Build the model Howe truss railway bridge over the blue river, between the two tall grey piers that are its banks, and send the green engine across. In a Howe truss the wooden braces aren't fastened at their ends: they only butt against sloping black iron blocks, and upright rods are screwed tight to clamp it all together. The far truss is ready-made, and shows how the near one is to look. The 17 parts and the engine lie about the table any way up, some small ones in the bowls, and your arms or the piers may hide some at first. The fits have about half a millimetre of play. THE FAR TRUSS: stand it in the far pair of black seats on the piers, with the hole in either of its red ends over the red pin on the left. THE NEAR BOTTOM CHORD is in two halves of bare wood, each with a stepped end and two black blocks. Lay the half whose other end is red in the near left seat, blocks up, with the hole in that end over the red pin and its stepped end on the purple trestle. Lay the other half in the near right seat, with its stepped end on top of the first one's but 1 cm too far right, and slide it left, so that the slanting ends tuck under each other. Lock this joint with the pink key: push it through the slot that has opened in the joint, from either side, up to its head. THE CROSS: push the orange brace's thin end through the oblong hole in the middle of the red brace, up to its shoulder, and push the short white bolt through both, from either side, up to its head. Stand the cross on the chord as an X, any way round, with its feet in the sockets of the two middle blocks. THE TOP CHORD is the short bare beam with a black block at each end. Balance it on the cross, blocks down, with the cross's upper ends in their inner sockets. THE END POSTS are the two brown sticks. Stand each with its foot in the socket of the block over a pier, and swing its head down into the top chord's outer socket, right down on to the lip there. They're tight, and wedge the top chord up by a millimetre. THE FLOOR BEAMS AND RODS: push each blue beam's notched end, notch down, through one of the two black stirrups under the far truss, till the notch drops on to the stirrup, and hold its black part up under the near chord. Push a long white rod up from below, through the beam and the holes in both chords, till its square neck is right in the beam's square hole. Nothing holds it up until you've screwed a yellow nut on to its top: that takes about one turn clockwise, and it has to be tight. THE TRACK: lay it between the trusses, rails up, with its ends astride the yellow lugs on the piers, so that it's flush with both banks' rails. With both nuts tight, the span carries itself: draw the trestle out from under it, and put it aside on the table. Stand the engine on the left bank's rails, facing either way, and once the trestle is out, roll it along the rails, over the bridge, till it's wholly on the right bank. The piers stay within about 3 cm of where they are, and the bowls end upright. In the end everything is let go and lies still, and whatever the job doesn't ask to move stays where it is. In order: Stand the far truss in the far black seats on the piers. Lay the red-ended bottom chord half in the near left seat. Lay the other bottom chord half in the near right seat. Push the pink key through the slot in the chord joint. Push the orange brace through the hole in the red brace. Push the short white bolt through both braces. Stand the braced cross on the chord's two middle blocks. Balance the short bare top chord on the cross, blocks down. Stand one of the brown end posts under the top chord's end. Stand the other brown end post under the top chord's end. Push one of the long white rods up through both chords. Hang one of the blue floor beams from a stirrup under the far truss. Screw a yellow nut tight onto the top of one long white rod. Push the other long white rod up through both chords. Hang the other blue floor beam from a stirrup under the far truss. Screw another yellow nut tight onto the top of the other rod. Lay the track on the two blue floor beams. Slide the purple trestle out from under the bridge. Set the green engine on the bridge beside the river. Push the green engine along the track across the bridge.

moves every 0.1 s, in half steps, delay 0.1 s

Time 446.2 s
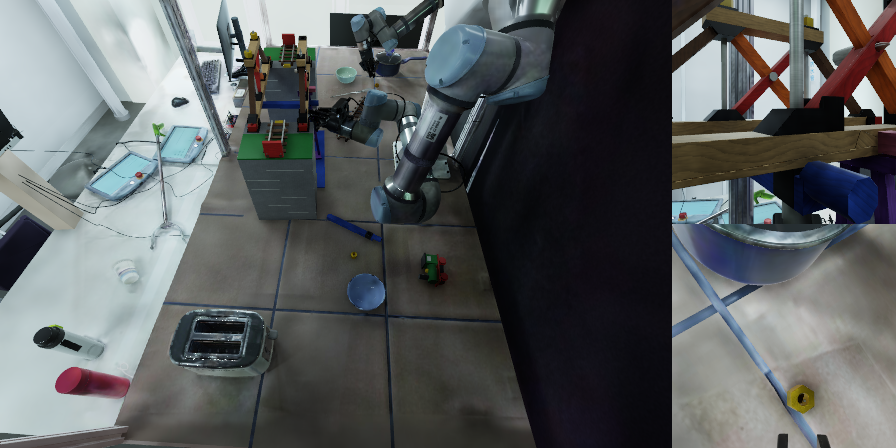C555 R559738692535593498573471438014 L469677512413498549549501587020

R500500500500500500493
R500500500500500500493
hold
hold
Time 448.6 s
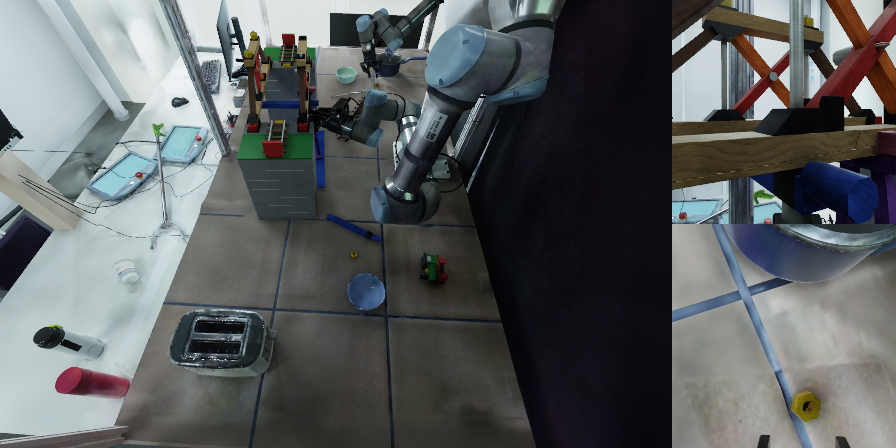C555 R561739693528596501587475458046 L469677512413498549549501587020

R506502502498486504500
R504502502498486504500
R504502502498486504500
R504504502498484504500
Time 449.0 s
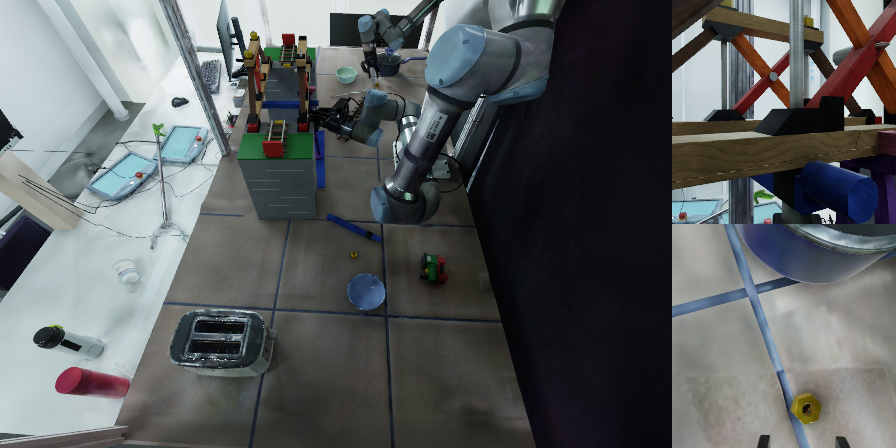C555 R562740693526597502590476463046 L469677512413498549549501587020

R504504502496484504500
R504504502496484506500
R504504504496486506500
R506504506498486506500
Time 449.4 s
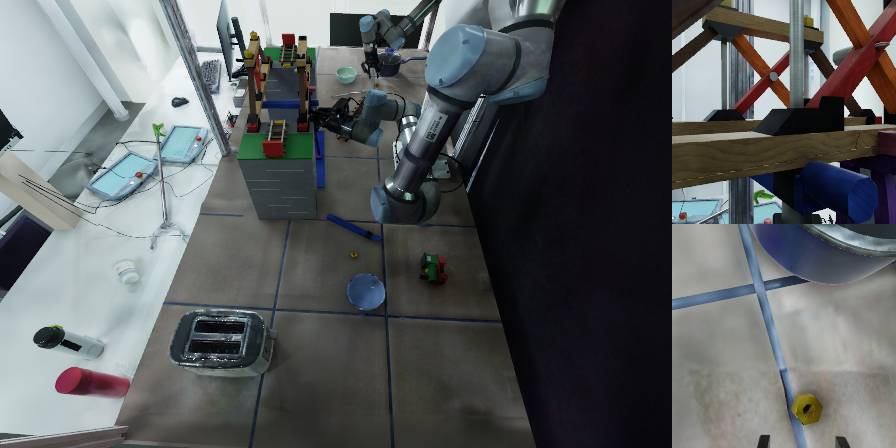C555 R562740693524597502593478470046 L469677512413498549549501587020

R506504506498486504500
R506504506498486504500
R506504504498486504500
R504504504498486504500
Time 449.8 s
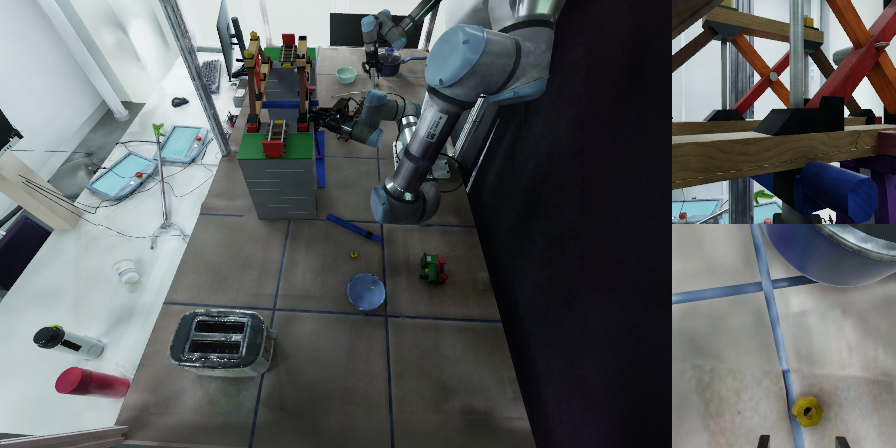C555 R563740693522598502595480476046 L469677512413498549549501587020

R504504504498486504500
R504504506498486504500
R506504506498486504500
R506504506498486506500
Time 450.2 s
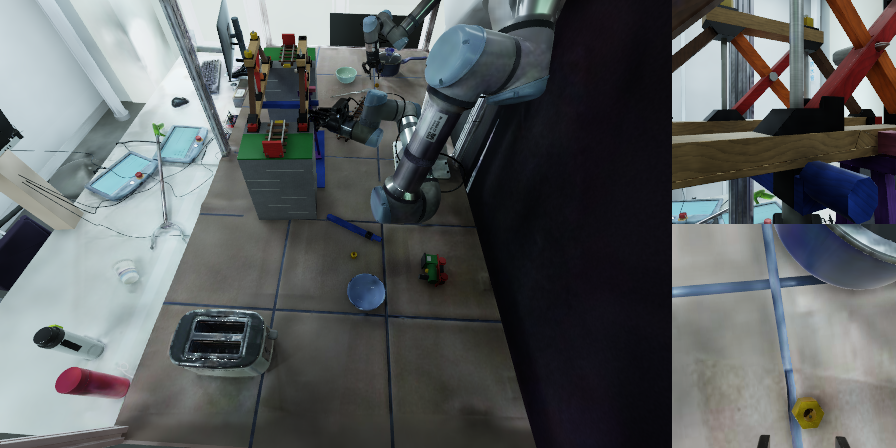C555 R563741693520598503596481481046 L469677512413498549549501587020

R506504506498486506500
R506504504498486506500
R504504504498486504500
R504504504498486504500
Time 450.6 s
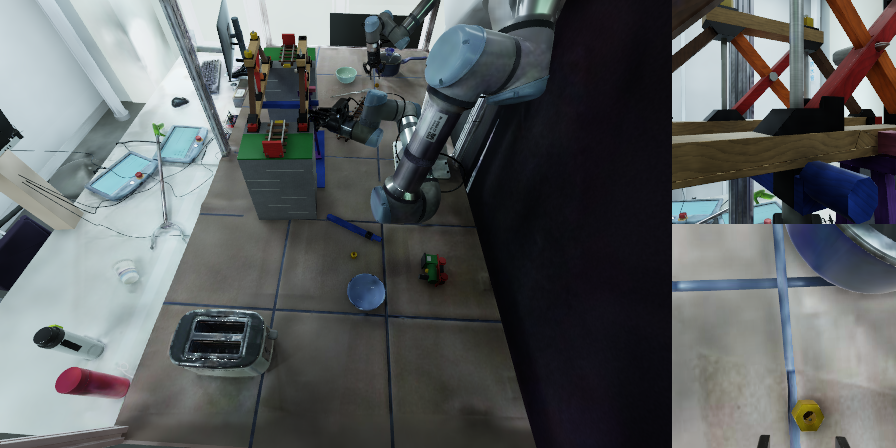C555 R564741693517598503598483487046 L469677512413498549549501587020

R504504506498486504500
R504504506498486504500
R506504506498486504500
R506504506498486504500
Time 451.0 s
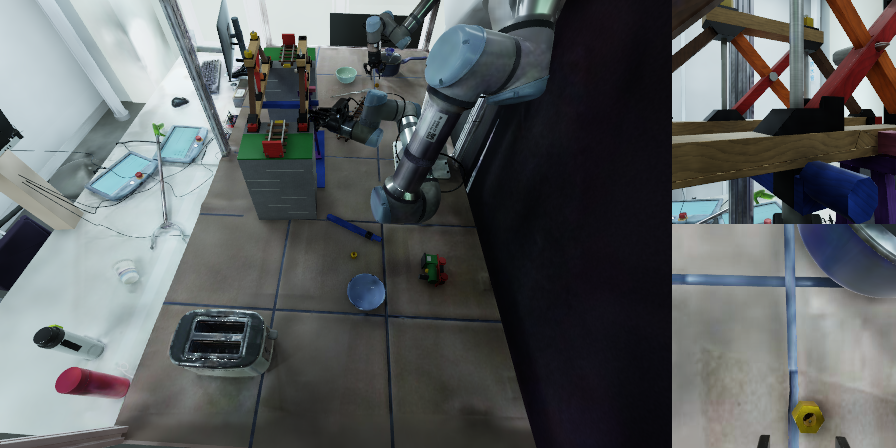C555 R564742693515599503599485494046 L469677512413498549549501587020

R506504504498486504500
R504502504498490504500
R502502504500494502500
R502502504
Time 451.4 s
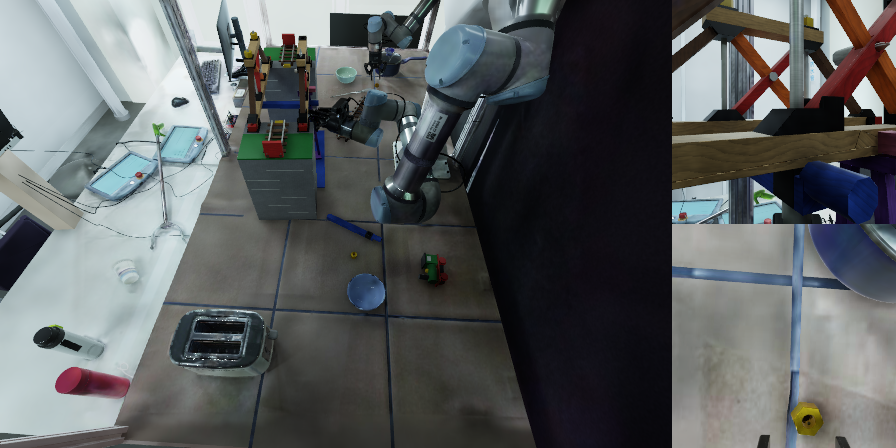C555 R565742693513599503599487499046 L469677512413498549549501587020

R502502504
R502500504
R502500504
hold
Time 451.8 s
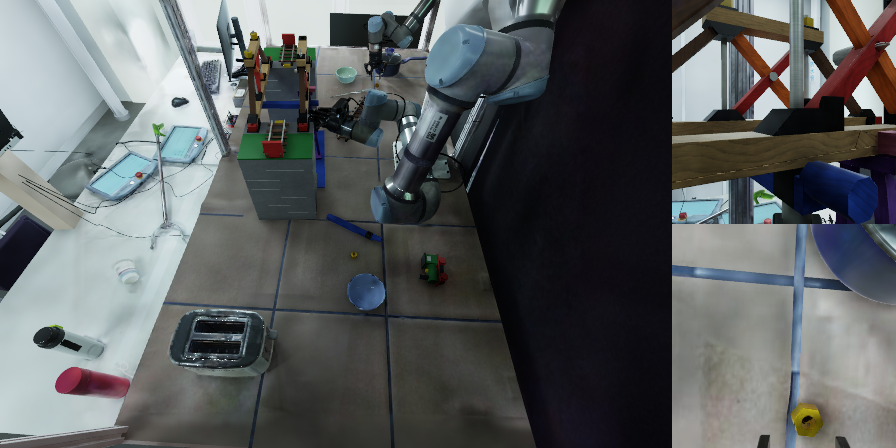C555 R565742693513599503599487500046 L469677512413498549549501587020

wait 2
R500502500498496502500
R500502500498492504500
R502502500498490504500
R502502500498488504500
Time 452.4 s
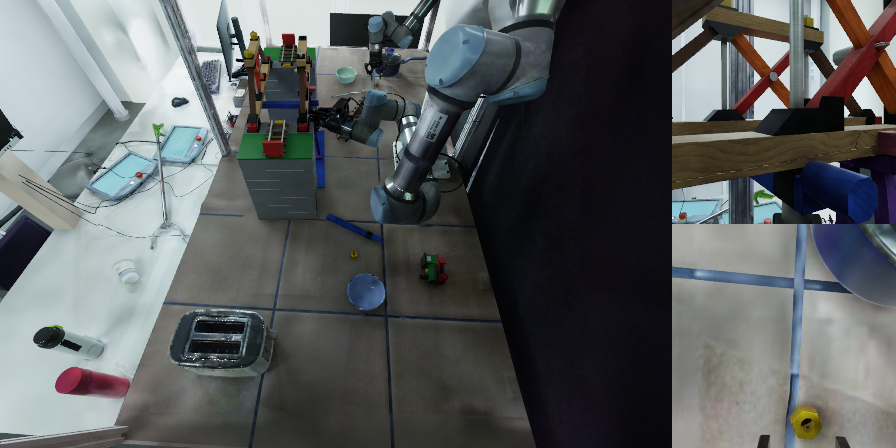C555 R565742694512599503599487501046 L469677512413498549549501587020

R504502500498486504500
R504504500496486504500
R504504500496486504500
R504504500496486504500
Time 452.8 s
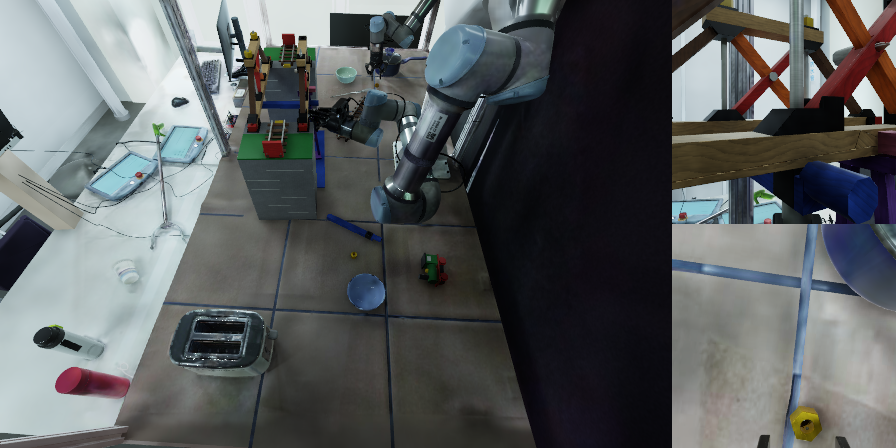C555 R565743694510599502599490507046 L469677512413498549549501587020

R504504500498486504500
R504504502498486506500
R504502502498486506500
R504502502498486506500
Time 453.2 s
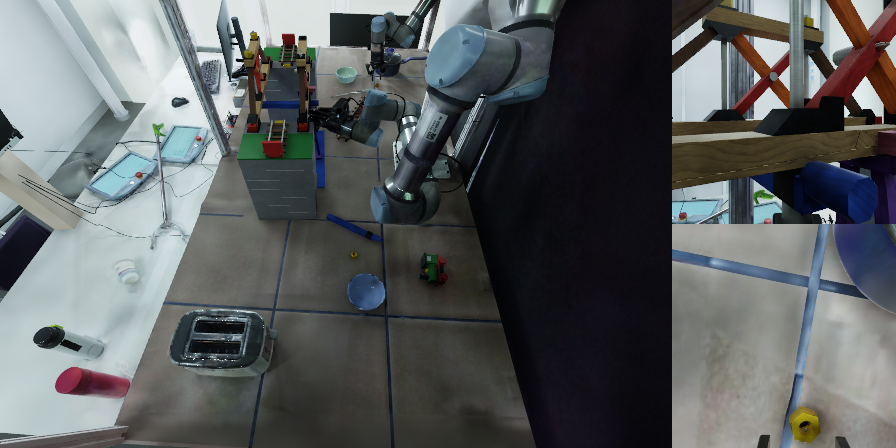C555 R566743694508600502599491513046 L469677512413498549549501587020

R504502500498486504500
R504504500496486504500
R504504500496486504500
R504504500496486504500
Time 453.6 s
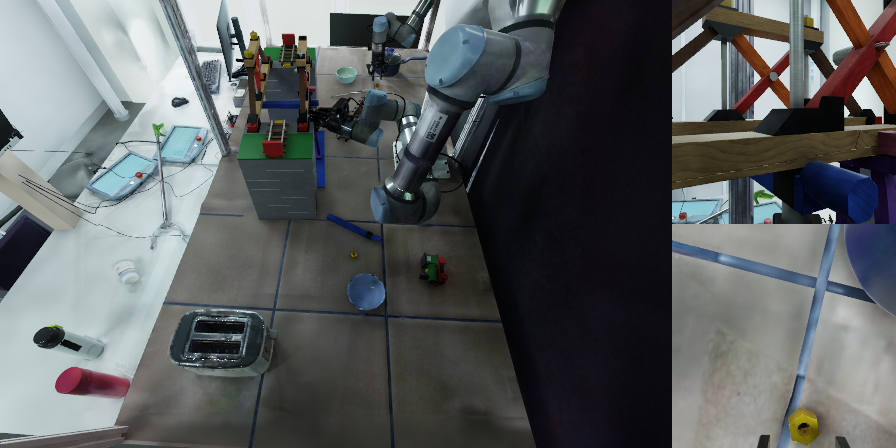C555 R566743694506600501598494518046 L469677512413498549549501587020

R504504500498486504500
R504504500498486504500
R504504500498486504500
R504502500498486506500
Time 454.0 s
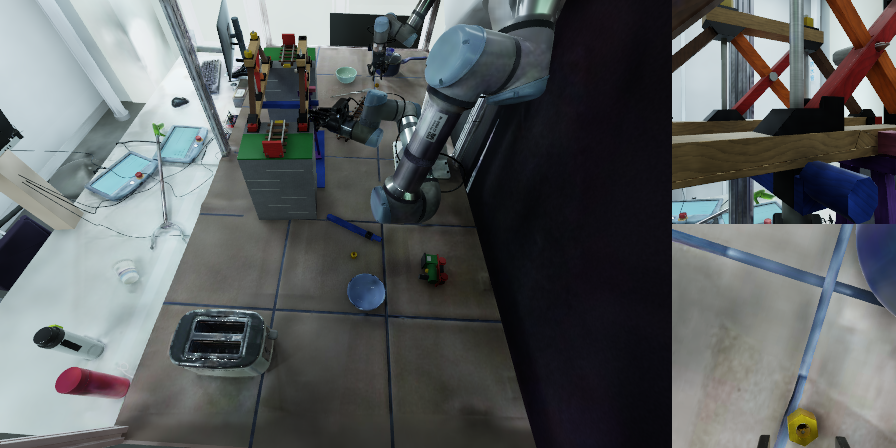C555 R567744694504600501597496525046 L469677512413498549549501587020

R504502502498486506500
R504502502498486506500
R504512500496486504500
R504522500496486504500
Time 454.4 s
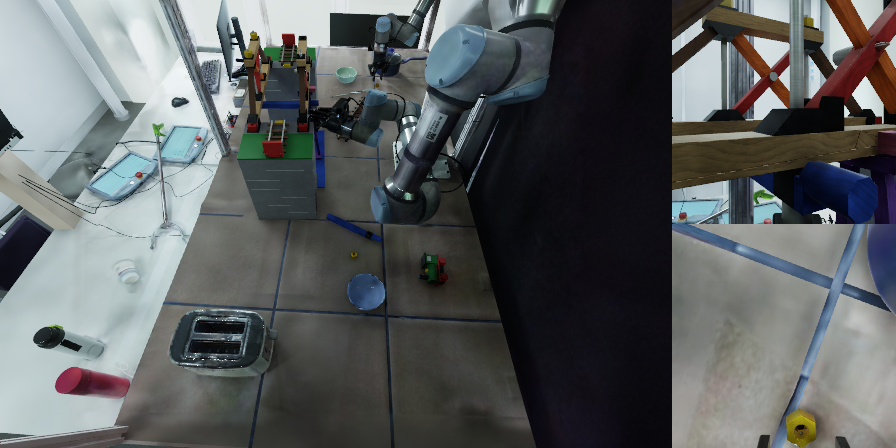C555 R567744694501600500595499531046 L469677512413498549549501587020

R504534500498490504500
R502542498498492502500
R500546496
R500544496
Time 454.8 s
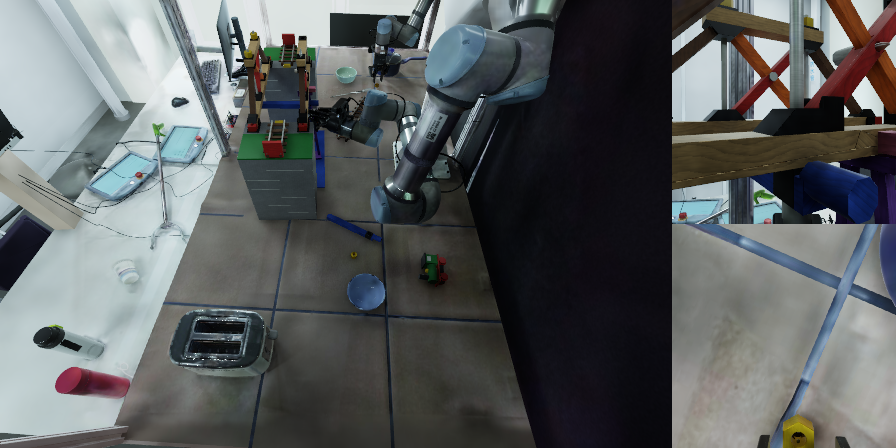C555 R568748695500600499594500535046 L469677512413498549549501587020

R498540496
R498530496
R498520496
R498512494
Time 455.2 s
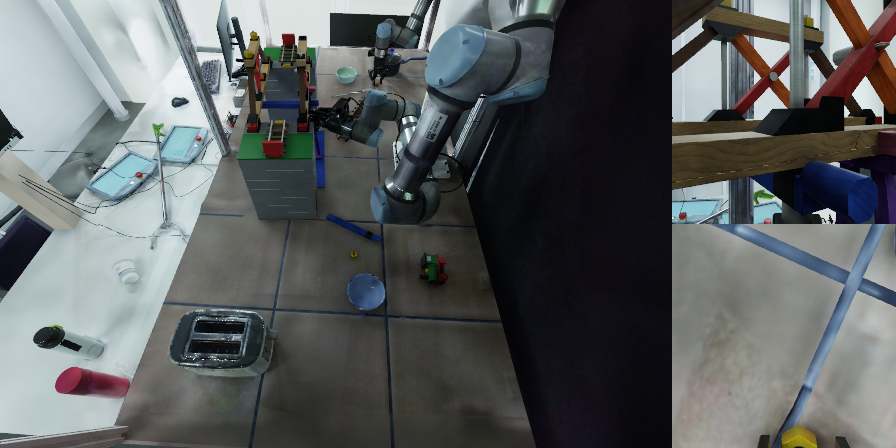C555 R568752695500600499593500536046 L469677512413498549549501587020

R498506494
R500504494
R500502496
R500500498500500500460
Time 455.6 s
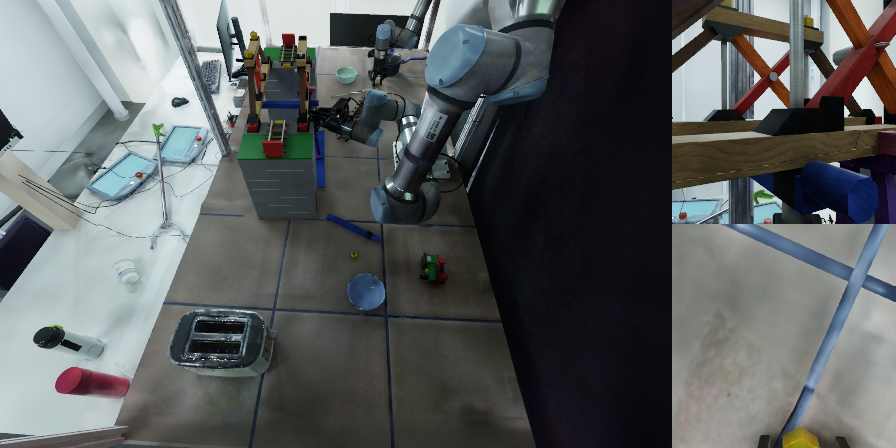C555 R568753695500600499593500536046 L469677512413498549549501587020

R500500498500500500460
R500498500500500500460
hold
R500498500500500500463
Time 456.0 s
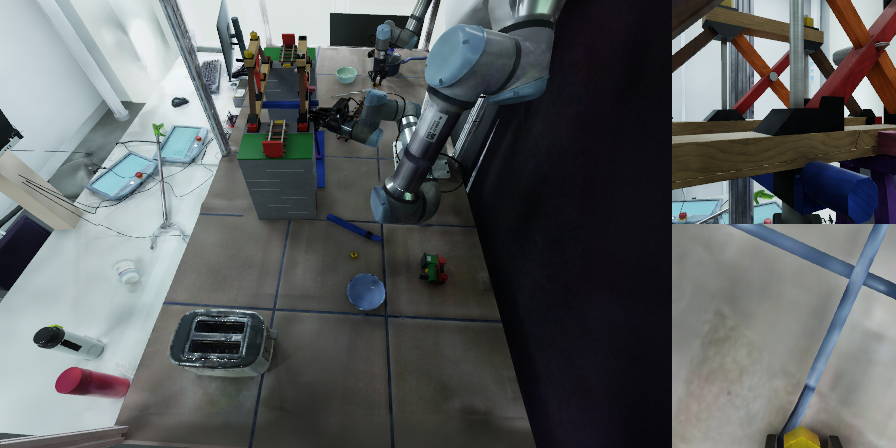C555 R568754694500600499593500536024 L469677512413498549549501587020

R500498500500500500476
R500498500500500500476
R500498502500500500476
hold
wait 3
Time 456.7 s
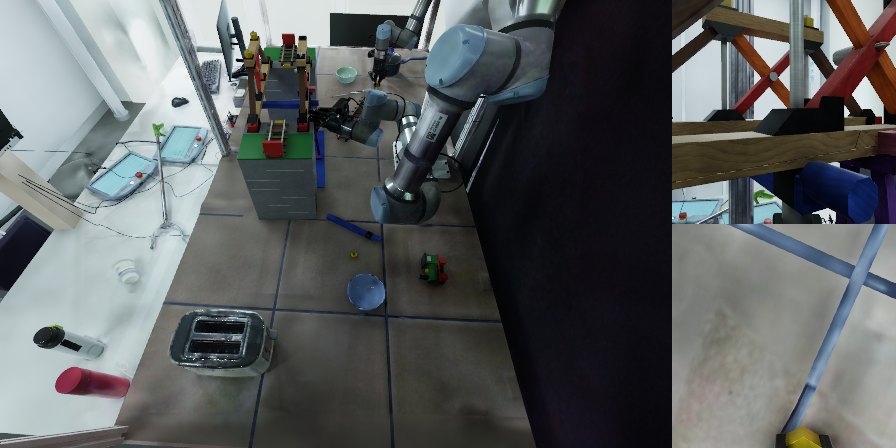C555 R568753694500600499593500535024 L469677512413498549549501587020

R500488500
R500478500
R500474498
R500466500
R500462498
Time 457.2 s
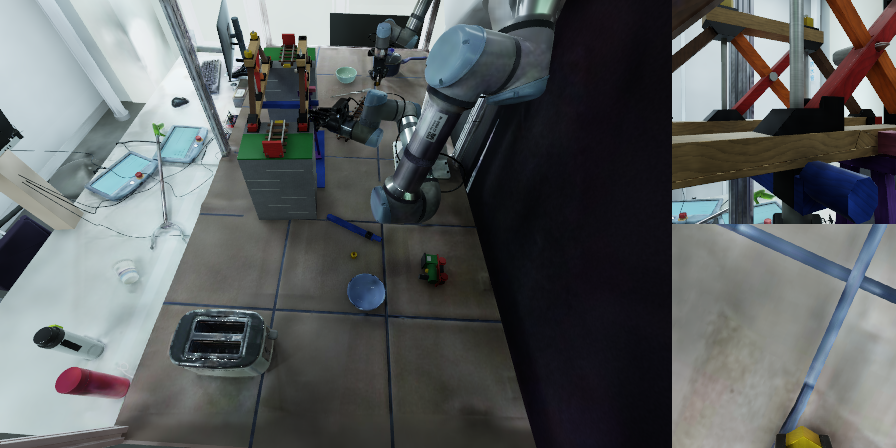C555 R568751694500600499593500536024 L469677512413498549549501587020

R500458500
R500454500
R500452500
R500460500
